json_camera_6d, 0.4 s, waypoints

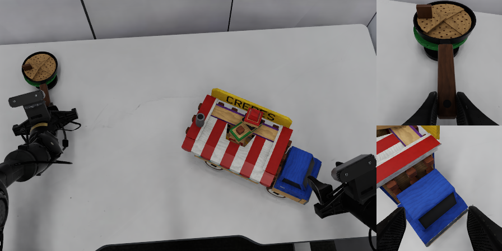R 267 96 762, -32 -34 88, 90 -39 17, 56. L -345 -41 971, -24 -45 86, 95 -29 12, 17. Camera 940, 0 -40 -92
{"right": {"position": [0.267, 0.096, 0.762], "rotation": [-0.289, -0.853, -0.434, 0.902, -0.394, 0.174], "gripper": 0.056}, "left": {"position": [-0.345, -0.041, 0.971], "rotation": [-0.191, -0.847, -0.496, 0.951, -0.285, 0.121], "gripper": 0.017}}

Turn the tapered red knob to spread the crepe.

{"right": {"position": [0.266, 0.096, 0.762], "rotation": [-0.289, -0.853, -0.434, 0.902, -0.394, 0.174], "gripper": 0.057}, "left": {"position": [-0.347, -0.036, 0.973], "rotation": [-0.190, -0.845, -0.500, 0.948, -0.291, 0.131], "gripper": 0.031}}
